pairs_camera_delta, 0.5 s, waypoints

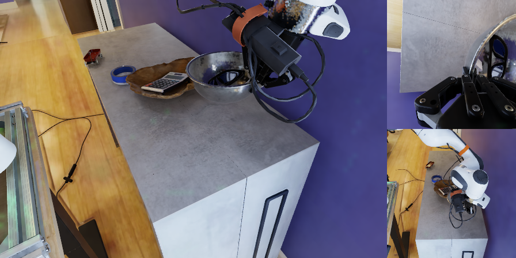R 134 -97 552, -18 53 83, -60 -73 34, 8. Camera 432, -6 -77 -64

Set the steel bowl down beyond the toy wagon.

position x=-116 y=-127 z=+131 rotation rx=-0.4 ry=-0.9 rz=-0.4 grip=-8
